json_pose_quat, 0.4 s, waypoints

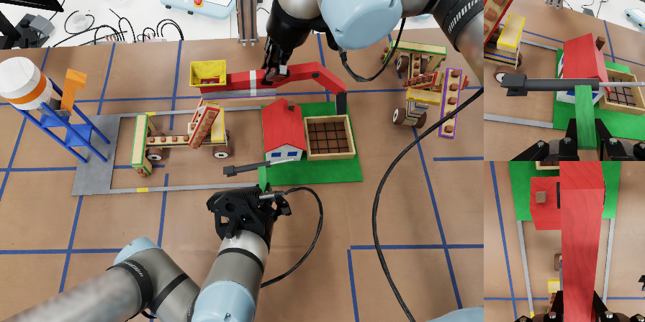R 613 -45 314, -1 27 -96, -100 -2 1, 24. L 405 -33 200, 77 -20 -60, 2 -94 34, 18. Camera 192 -19 828, 41 5 -91, 0 -100 -5
{"right": {"position": [0.613, -0.045, 0.314], "rotation": [0.091, -0.708, 0.693, 0.098], "gripper": 0.024}, "left": {"position": [0.405, -0.033, 0.200], "rotation": [0.151, 0.892, 0.080, 0.419], "gripper": 0.018}}

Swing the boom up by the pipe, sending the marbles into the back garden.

{"right": {"position": [0.612, -0.054, 0.311], "rotation": [0.092, -0.707, 0.695, 0.093], "gripper": 0.000}, "left": {"gripper": 0.000}}
